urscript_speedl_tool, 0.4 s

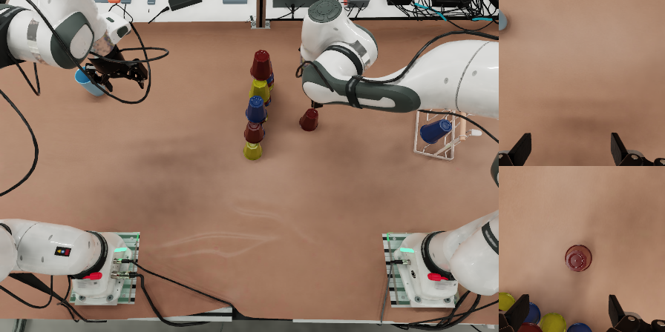R 182 831 534, 11 99 6, 18 4 -98, 87. L -372 748 508, -1 100 -1, 100 1 10, 88. Camera 1048, -2 94 33, 100 2 0

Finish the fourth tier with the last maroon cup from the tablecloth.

speedl(in_tool([-0.022, 0.025, 0.183, -0.06, 0.32, -0.27]), a=5) # right
rq_move(0) # right
speedl(in_tool([-0.001, 0.000, 0.001, 0.00, 0.00, 0.00]), a=5) # left
rq_move(0) # left
